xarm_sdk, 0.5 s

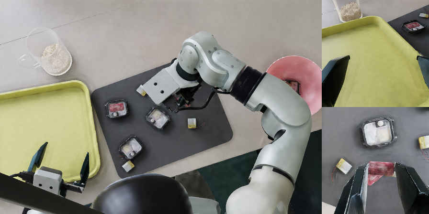R 256 -86 45, -27 32 -91, 90 41 -12, 29. L 198 153 40, 85 -42 -31, -45 -89 -5, 82. Camera 78 -18 946, 18 -4 -98, -23 -97 0
right.set_servo_cartesian([256.4, -86.3, 44.6, -172.2, -23.9, 111.5])
right.set_gripper_position(301)
left.set_servo_cartesian([198.2, 152.9, 40.0, -171.1, -71.5, -35.5])
left.set_gripper_position(850)

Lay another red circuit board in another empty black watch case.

right.set_servo_cartesian([243.7, -61.3, 41.7, -172.1, -23.8, 124.8])
right.set_gripper_position(227)
left.set_servo_cartesian([198.2, 152.9, 40.1, -171.1, -71.5, -35.5])
